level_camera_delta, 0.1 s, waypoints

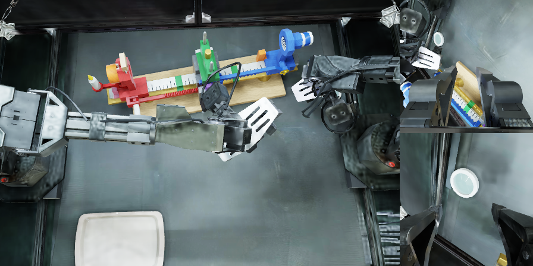R 340 813 358, 44 88 17, -84 47 -27, 64. L 142 689 199, 53 79 30, -62 60 -49, 24. Camera 885, 0 96 27, 100 0 0

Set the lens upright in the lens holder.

R517510494496529510501 L501503490501502499499
